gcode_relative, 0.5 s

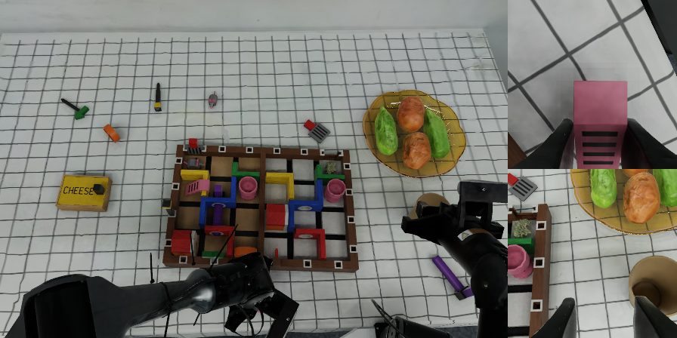R 205 -322 240, 67 -7 -74, -10 -99 0, 31. L 95 -11 43, -1 1 -100, -85 52 1, 26. Camera 0 -2 866, 42 -3 -91, -4 -100 2

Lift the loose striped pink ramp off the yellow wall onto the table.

T1 G91 G1 X0.0 Y0.0 Z0.0 A0.0 B0.0 C0.0 S31.0
T2 G91 G1 X-0.4 Y0.2 Z-0.2 A0.0 B0.0 C0.0 S0.0
